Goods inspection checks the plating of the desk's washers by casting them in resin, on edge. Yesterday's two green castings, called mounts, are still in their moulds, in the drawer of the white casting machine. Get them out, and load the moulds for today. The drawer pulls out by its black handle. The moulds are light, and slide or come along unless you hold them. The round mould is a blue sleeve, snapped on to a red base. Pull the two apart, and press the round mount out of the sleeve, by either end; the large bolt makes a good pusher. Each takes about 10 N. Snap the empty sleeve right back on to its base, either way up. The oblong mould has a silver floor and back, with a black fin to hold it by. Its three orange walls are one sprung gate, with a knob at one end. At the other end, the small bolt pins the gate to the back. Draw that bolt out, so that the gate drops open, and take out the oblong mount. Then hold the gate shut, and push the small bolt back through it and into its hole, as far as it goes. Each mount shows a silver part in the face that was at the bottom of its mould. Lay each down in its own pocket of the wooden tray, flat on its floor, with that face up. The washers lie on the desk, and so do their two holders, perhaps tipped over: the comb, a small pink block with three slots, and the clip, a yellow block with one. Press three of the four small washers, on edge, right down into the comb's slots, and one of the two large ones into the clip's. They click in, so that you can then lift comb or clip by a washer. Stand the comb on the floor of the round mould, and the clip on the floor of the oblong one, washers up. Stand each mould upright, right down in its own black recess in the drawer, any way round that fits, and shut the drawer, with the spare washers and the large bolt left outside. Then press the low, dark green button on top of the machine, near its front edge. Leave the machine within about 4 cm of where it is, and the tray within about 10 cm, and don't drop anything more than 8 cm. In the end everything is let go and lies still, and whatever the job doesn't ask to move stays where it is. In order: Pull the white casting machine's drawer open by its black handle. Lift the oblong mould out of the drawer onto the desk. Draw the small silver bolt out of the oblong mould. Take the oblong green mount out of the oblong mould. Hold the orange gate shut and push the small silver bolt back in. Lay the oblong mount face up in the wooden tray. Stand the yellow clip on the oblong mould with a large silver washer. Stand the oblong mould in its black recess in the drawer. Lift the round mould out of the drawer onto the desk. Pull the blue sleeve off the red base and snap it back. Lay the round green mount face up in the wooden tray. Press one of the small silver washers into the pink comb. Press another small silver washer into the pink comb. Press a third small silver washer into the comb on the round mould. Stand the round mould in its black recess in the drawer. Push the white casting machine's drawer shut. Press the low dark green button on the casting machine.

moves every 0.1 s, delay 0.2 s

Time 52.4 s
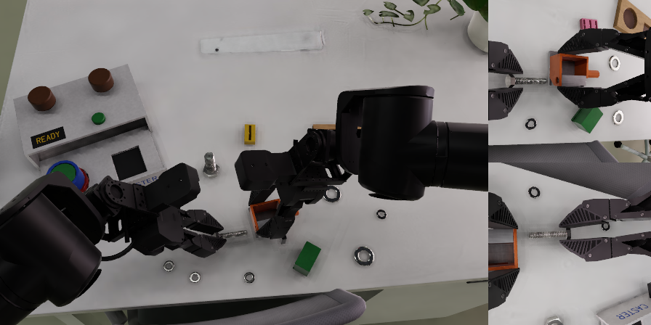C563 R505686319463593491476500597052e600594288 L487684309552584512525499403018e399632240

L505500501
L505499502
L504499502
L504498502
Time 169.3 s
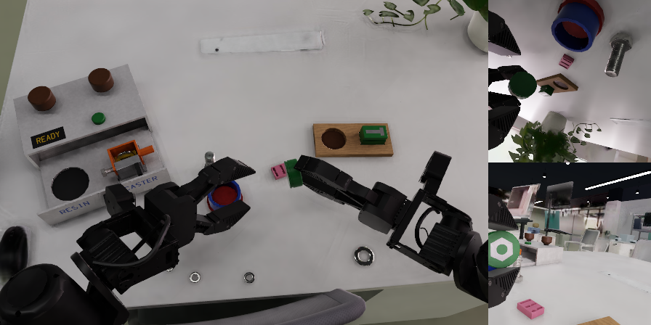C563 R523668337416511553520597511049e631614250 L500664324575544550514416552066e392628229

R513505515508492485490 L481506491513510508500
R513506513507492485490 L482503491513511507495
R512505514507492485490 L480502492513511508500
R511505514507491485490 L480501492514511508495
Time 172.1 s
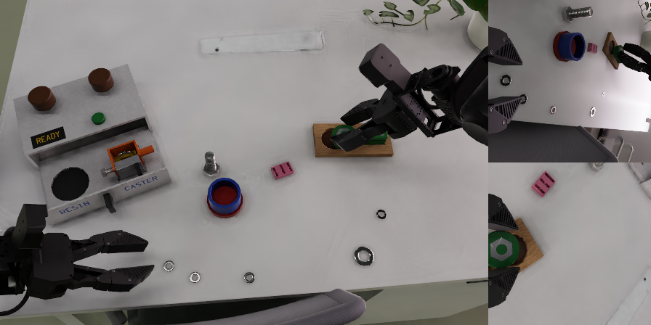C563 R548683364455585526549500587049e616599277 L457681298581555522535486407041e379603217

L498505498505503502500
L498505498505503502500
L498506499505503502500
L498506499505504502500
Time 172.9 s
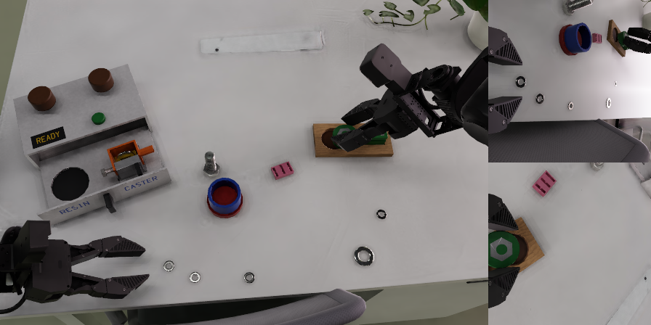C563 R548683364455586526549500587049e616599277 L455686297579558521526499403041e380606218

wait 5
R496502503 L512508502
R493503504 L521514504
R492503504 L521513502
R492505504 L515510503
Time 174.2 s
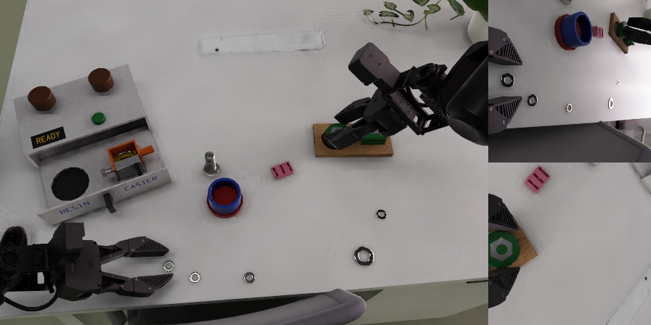C563 R544685366456586526550500587049e612600279 L464692299579558520525500403041e382613221

R499504501 L501502501500500500460
R499505500 L499501500500500500460
R498504500 L499502499500500500470
R497503500 L499502498500500500483
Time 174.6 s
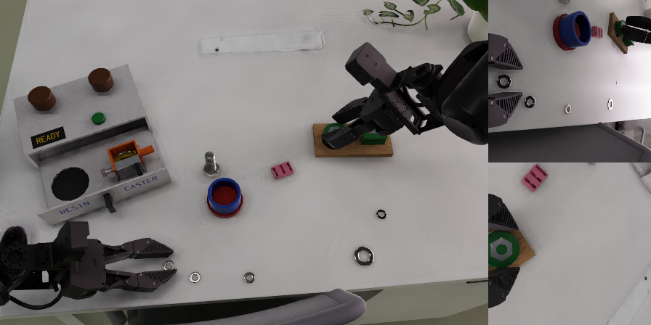C563 R544686367456586526550500586049e611601280 L465692300579557521525500403024e383614221

R498502501 L499502498499500500483
R498502501501500501490 L499502499499500501483
R498502500 L499502499
R499503499500500502490 L499502499
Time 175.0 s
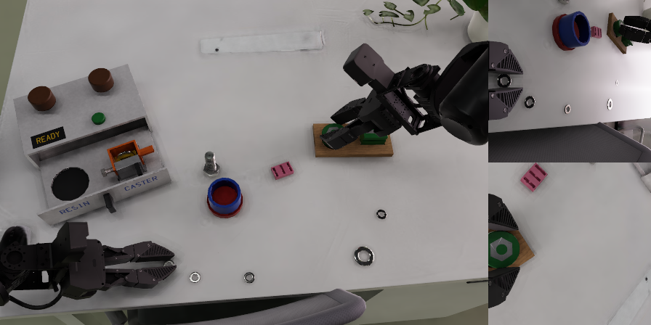C563 R543687367456586526550500586049e611601280 L465692299580557521525501403018e383614221

R499503500501500502490 L499502499
R500504499501500502490 L499502499
R501505498501500502490 L499502499
R501506498501500503490 L499502499
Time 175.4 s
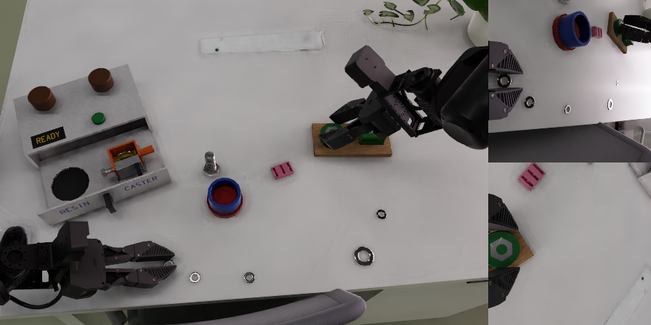C563 R543687368454584528550499586049e612602279 L465692300579557521525500403018e383614221

R501506497502500505490 L499502499
R503506496503500506490 L499502499
R503506495503500506490 L499502499
R503504496503500507490 L499502499
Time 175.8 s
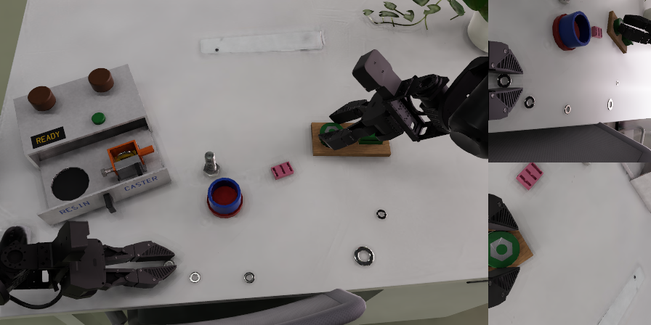C563 R543688368449580531550499586049e614604277 L465692300579557521525500403018e383614221

R502505496504500507490
R502505497504500508490
R502505497502500504490
R503505497
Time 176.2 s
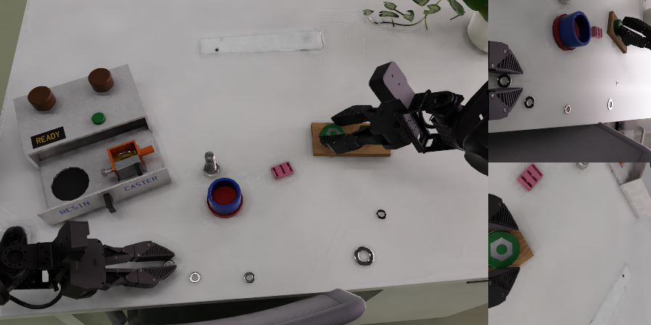C563 R543688367441572535550499587049e618606273 L465692300579557521525500403018e383614221

R503505497
R503505498
R502505498
R502505498
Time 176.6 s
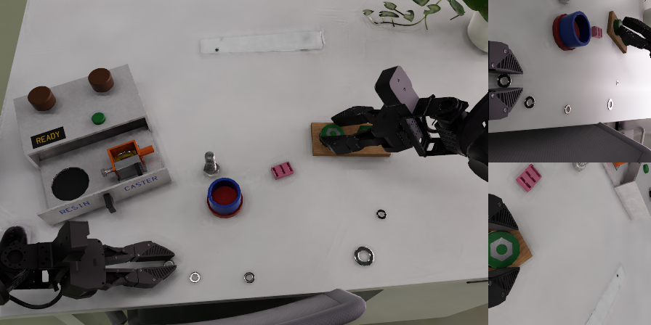C563 R543688367439570536550499587049e619607271 L465692300579557521525500403018e383614221

R502505498
R502505498
R502505498
R502505498
R502505498
R502505498
R502505498
R502504498 L499495499
R502503498 L499488499
R502503498499500500515 L512483509502499494490
R502503498499500500515 L526480520504498489490
R502503498499500500513 L531483523504498487490
R499499500500500500506 L517487516503499492490
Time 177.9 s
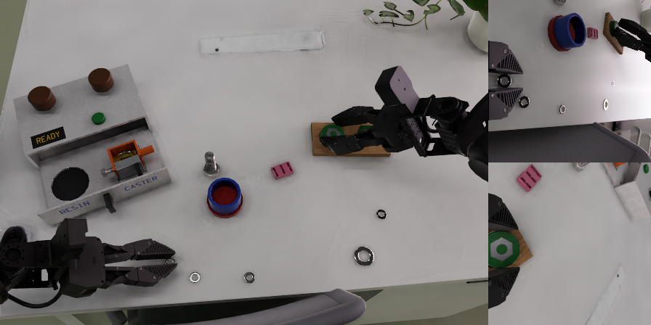C563 R544688367439571536550499587053e619607271 L468689301581555521526500403018e383614222

R499498501 L517488516503499492490
R499497501 L523484522504498489490
R498497501 L530482523505498487490
R498497501 L516487515503498493490
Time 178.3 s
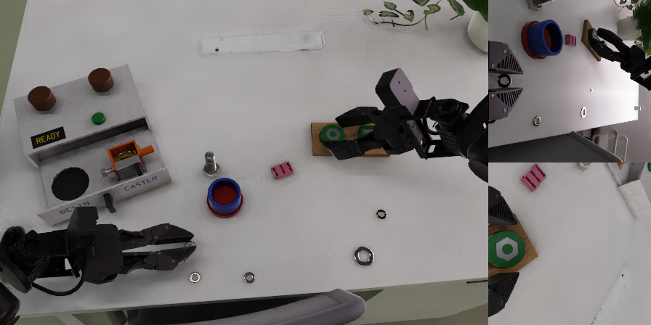C563 R544690366440571536550500586063e619607271 L477686308587543525528500404018e387621225

R498497501 L516487516503498493490
R498497501 L523483521504498489490
R498497501 L530481524504498487490
R498497501 L516487516503499492490
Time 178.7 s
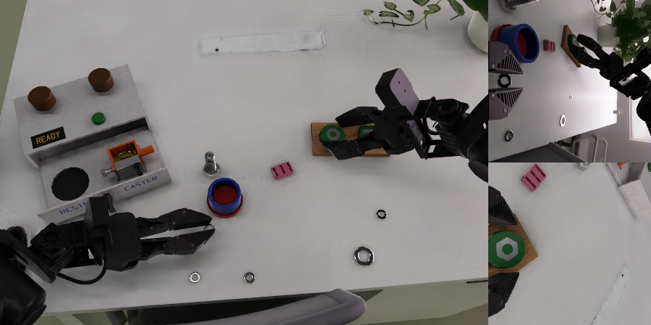C563 R544690366440571536550500586063e619607271 L485682314591531529530500405018e392629229

R501494498 L515486516503499492490
R505492496 L521484521504497489490
R509491496 L529481523504498487490
R505494498 L515488515503498492490
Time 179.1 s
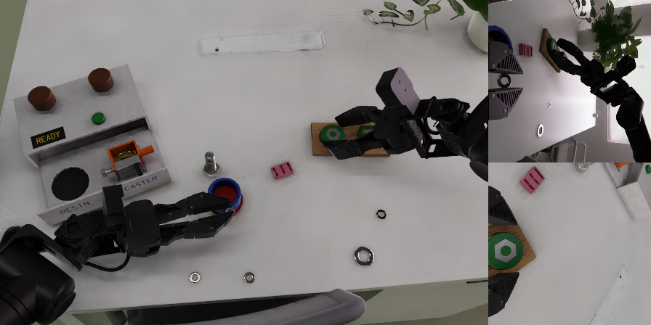C563 R544688366439571535550500587063e620607271 L494678321593518531532500405018e399636233

R506491497 L503492508502499497490
R509488495 L498495504
R499488491496505506493 L499495503
R484490486492509511493 L499495502
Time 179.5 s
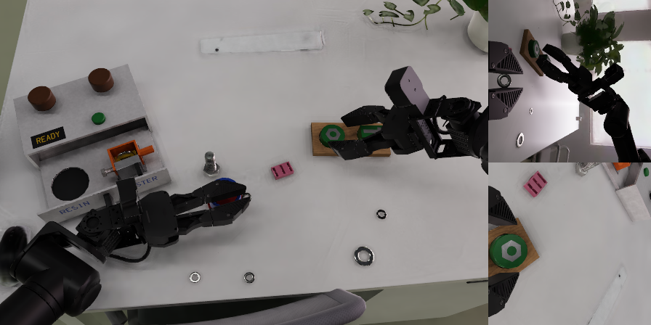C563 R547685364439571535550500587063e622605269 L499675325594510533533500406018e406641236

R478494481490509512487 L500494502
R479495481489509512490 L500494502
R480495482490509512485 L500494502
R480494482490509513489 L500494502
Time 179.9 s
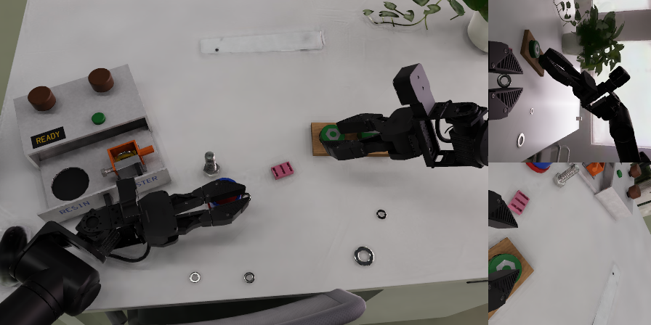C563 R541681359433566535559517579053e625605266 L499675325594510533533500406018e406641236

R480495481490509513485 L500494502
R480495482490509512490 L500494502
R479495481490509512486 L500495502
R479494482490509513490 L500497501
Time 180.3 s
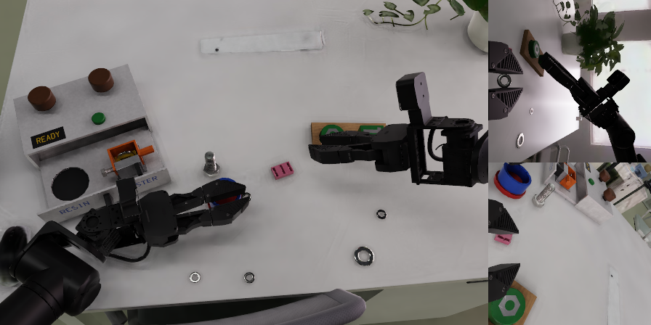C563 R533678352427558536564540566038e627606263 L499675326594510533533500406018e406641236

R479495481489509513487 L500498501
R480496481489509512491
R479495481490509512491e502513488
R479495481490510512494e501515487
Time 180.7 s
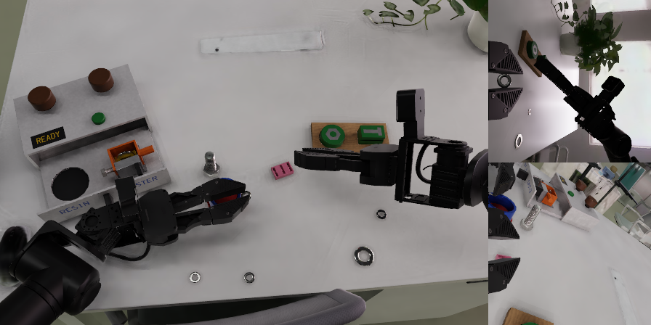C563 R524675345422550538562560550023e628609260 L499674326594509533533500406018e406641236

R480496481490509512495
R482497483492506510500
R486498487493505508500
R491499492496503505500
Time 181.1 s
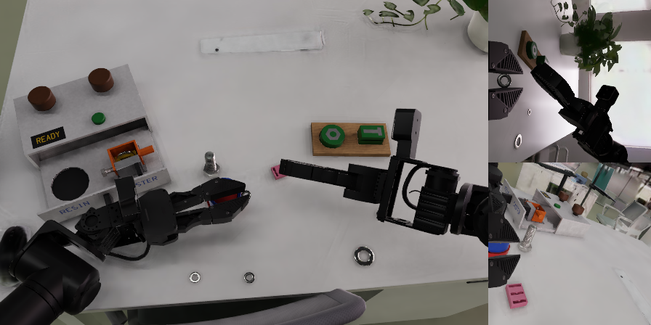C563 R516672338420542542557576532016e628613256 L499674326594509533533500406018e406641236

R493499494497502504500
R493498495497503504500
R492499493497503504500
R493499493497502503500
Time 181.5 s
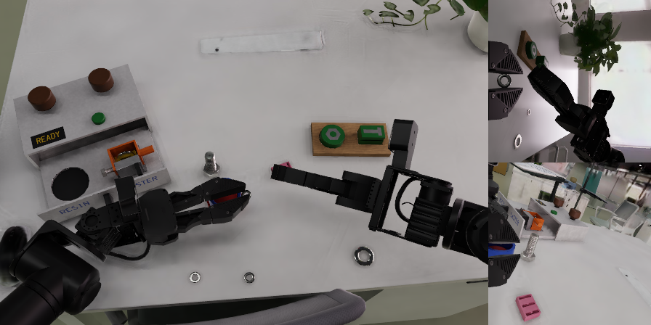C563 R513671335419539544552582525015e628615254 L499674326594509533533500406018e406641237

R494499494497502503500
R494498496497502503500
R494500495497502503500
R495499496498502503500
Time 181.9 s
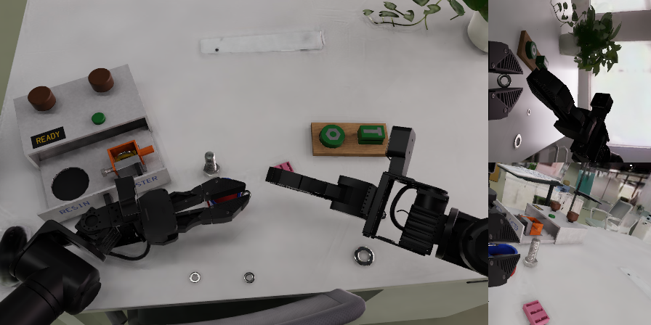C563 R511670333419537545549585520015e628616253 L499674326594509533533500406018e406641237

R497500497
hold
hold
hold
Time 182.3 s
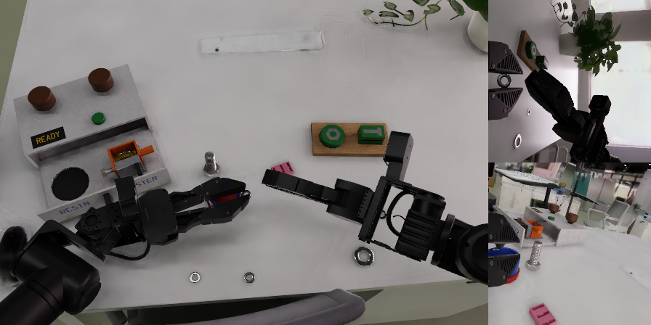C563 R509670332419535546547587517015e628617253 L499674326594509533533500406018e406641237

R494504497
R489507496
R488508495
R493505497
R495505498
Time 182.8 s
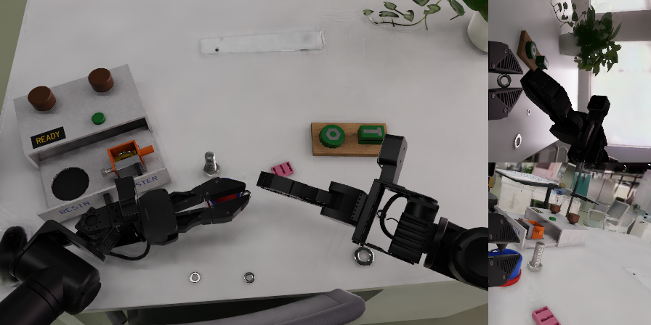C563 R506671331419535546547587517015e626619253 L499674326594509533533500406018e406641237

R495505498
R495506497
R495505498
R495505498
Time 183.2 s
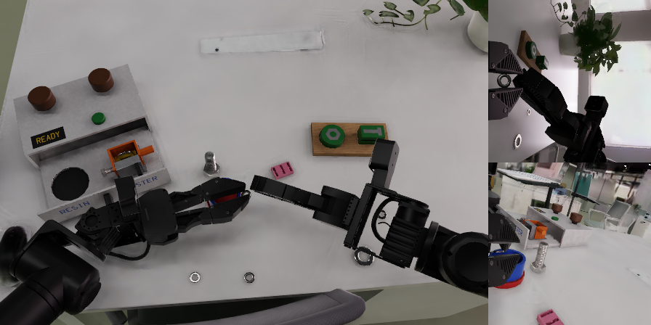C563 R504673330418535546547587516015e625621254 L499674326594509533533500406018e406641237

R496504499
R498504499
R499503499
R500503499500500499485
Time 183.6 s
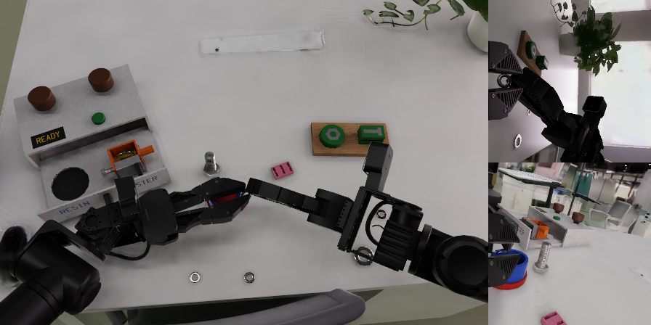C563 R502674329418535546547587516015e624622254 L499674326594509533533500406018e406641237

R500503499500500499485
R500502499500500500491
hold
hold
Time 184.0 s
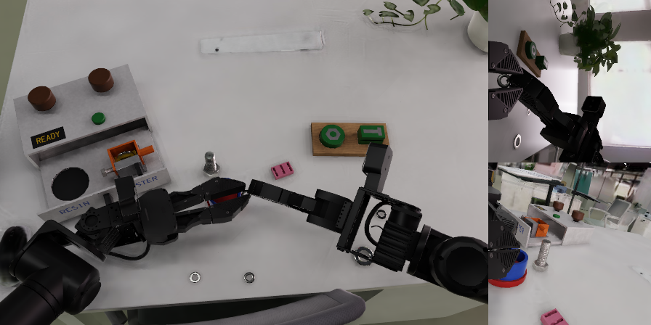C563 R502674329419536546548586516001e624623254 L499673326594508533533500406018e406641237

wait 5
L500500500500500500519
L500500500500500500519
L500500500500500500516
R501499502 L500500500500500500506
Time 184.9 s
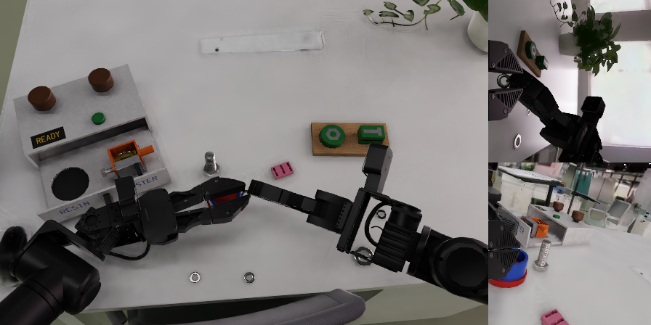C563 R502675329419535546547587516001e624623254 L499673326594508533533500406024e406641237

R501499502
R501499502
R501499502
R501499502
R501499502 L494504498
L488508496
R507502503501499492500 L484511494
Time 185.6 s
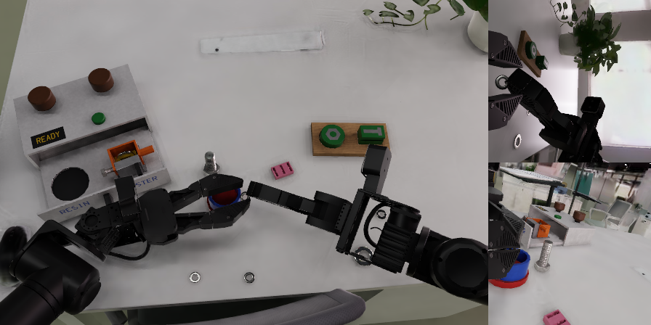C563 R502675329419536546547587516001e624623254 L499674326594508533533500406035e406641236

R513504505502498485500 L482511494
R513500507504497484500 L480501486499502505500
R512501506504497485500 L477492478498504510500
R509501504503498489500 L482488480499504509500
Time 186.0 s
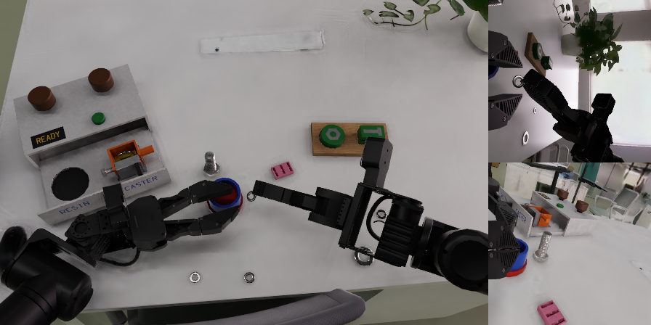C563 R505676330424546545558579519001e624621256 L493677323594510533533500406035e404639234

R509501504502498490499 L484492478499505509500
R511503504502498487499 L480497473498506510500
R509500505503499489499 L481498478498505509500
R508500504503498489499 L483499477498505509500
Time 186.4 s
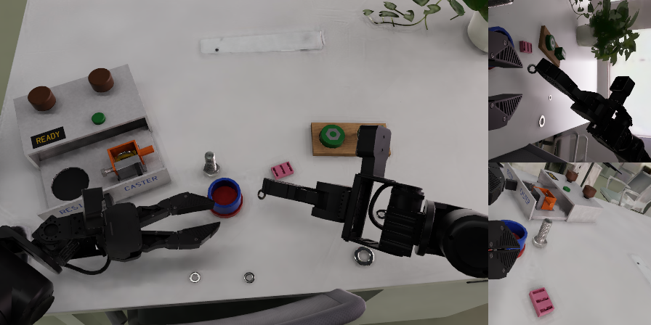C563 R509678332432558545571566523001e624617259 L485674315593524527527502404035e393629230

R509503503502497487499 L480500473498506510500
R507500505502498490499 L481500477499505509500
R509501506503498489499 L483507478498505509500
R512504505503498485499 L481514475497507511500
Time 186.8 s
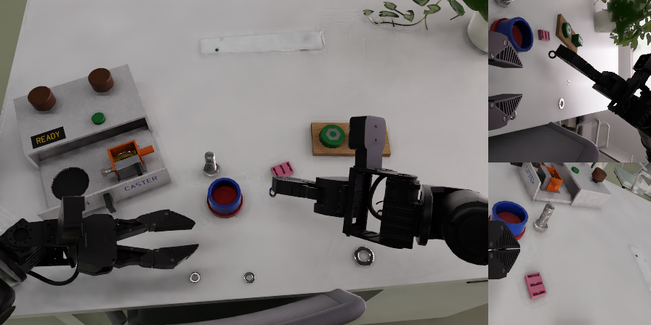C563 R514678333441567545581552527001e623615262 L477674305591537520520502402035e385618225

R508501505502498489499 L486511482498505509500
R505500504502498492499 L490513488499504507500
R509503504502499490499e494503505 L491518487499504508500
R507502503502499491499e494503505 L489519489498503508500
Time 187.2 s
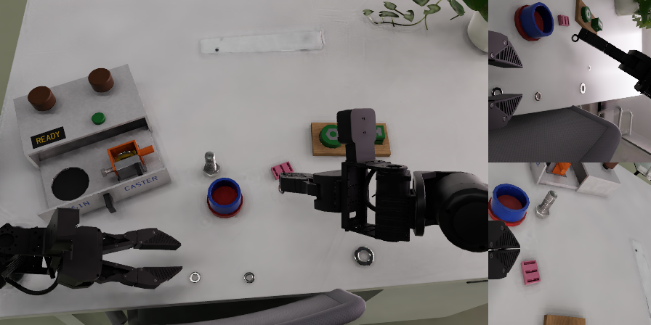C563 R518679335452574546587537531001e621614265 L471679297586549512513501401035e382612223

R504501503501499494499 L492514491499503506500
R508503504501498490499 L496507495499502503500
R510503505502498488499 L498502497
R507501505502498490499
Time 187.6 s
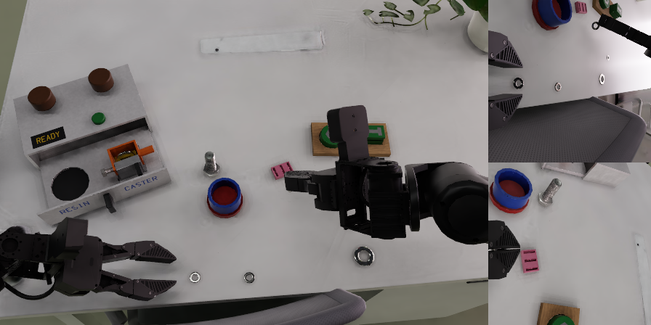C563 R521680336461579548591524534001e619614267 L468685293582557507508501400035e382612223

R504501503501499494499
R504501502501499495499
R505502502501499494499
R505502503501499493499
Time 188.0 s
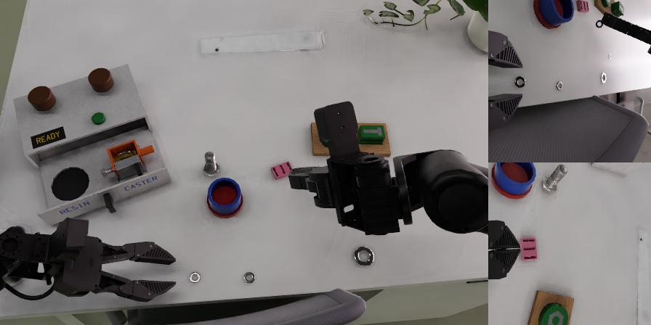C563 R524681338470582549592512536001e617613270 L467686293581558507508500400035e382612223

R505502503501499493499
R506502502501499493499
R503501501501499496499
hold
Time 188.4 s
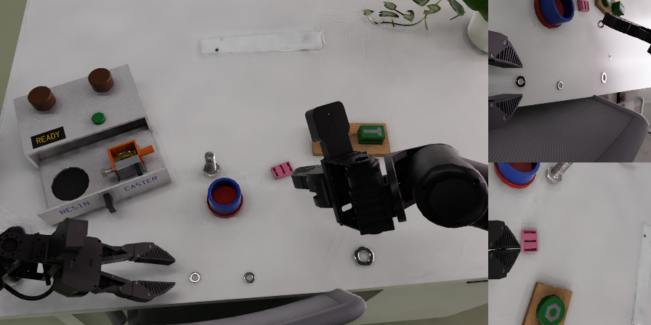C563 R526681339478584550593502537001e615613272 L467686293581558507508500400035e382612223

hold
hold
R495504511 L513508501
R491506522500501500499 L524516501
R493504519 L522514500
